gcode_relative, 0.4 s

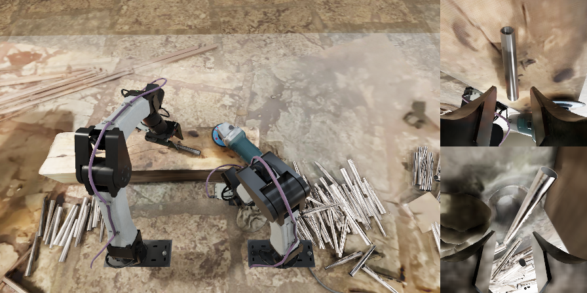R 226 -159 -106, 29 -7 -96, 96 -3 29, 44. L 384 131 43, -5 -16 -99, 94 -35 1, 42. Camera 11 -44 808, 42 1 -91, 0 -100 -1

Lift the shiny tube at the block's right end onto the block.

T1 G91 G1 X0.5 Y0.4 Z0.3 A0.0 B0.0 C0.0 S43.7
T2 G91 G1 X-0.3 Y0.2 Z-0.2 A0.0 B0.0 C0.0 S42.2
